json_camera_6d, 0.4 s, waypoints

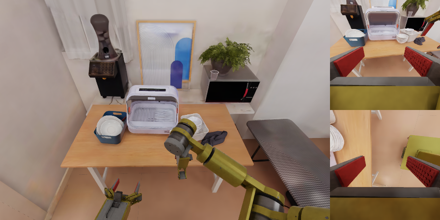R 68 283 777, -1 66 76, 11 75 -65, 83. L -157 312 684, 14 -34 93, 99 9 -12, 83. Base. Camera 898, 0 -76 -66
{"right": {"position": [0.068, 0.283, 0.777], "rotation": [0.994, -0.077, 0.082, 0.112, 0.751, -0.651], "gripper": 0.083}, "left": {"position": [-0.157, 0.312, 0.684], "rotation": [0.044, -0.935, -0.352, 0.989, 0.091, -0.117], "gripper": 0.083}, "base": [0.000, 0.000, 0.000]}

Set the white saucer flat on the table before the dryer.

{"right": {"position": [0.068, 0.283, 0.777], "rotation": [0.994, -0.073, 0.084, 0.110, 0.754, -0.648], "gripper": 0.083}, "left": {"position": [-0.157, 0.312, 0.684], "rotation": [0.037, -0.938, -0.344, 0.989, 0.084, -0.123], "gripper": 0.083}, "base": [0.020, 0.005, -0.009]}
